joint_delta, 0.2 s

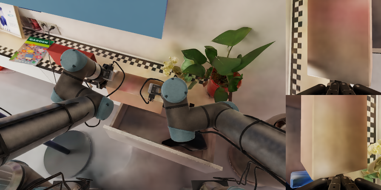R joints 101 -93 136 -159 -102 116, 445 -134 389, 46 -12 -88, 84 -27 48, 0. L joints 61 -84 127 -159 -87 -99, 547 173 386, 41 -17 -89, -85 28 -45, 0. Camera 66 -3 1018, 52 -1 -85, 0 -100 1

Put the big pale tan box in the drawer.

R495464533503502497500 L475476528495508481501
